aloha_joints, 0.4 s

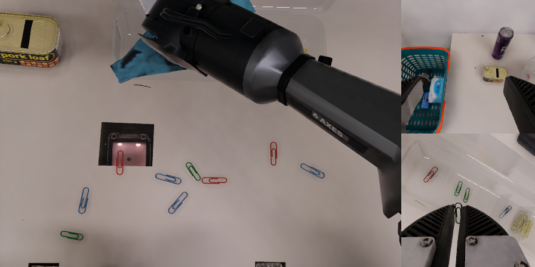R joints 46 105 -79 -23 55 30, 340 -36 90, 41 -2 -91, 44 -87 21, 6. L joints -1 42 -69 0 68 0, 213 290 338, 80 0 -60, 1 -100 2, 94. Camera 7 -11 699, 34 -7 -94, -1 -100 7
[-0.013, 0.739, -1.202, -0.006, 1.191, 0.004, 1.00, 0.799, 1.831, -1.372, -0.400, 0.953, 0.519, 0.07]

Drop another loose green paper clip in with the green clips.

[-0.013, 0.739, -1.202, -0.006, 1.191, 0.004, 1.00, 0.783, 1.876, -1.410, -0.437, 0.916, 0.571, 0.02]
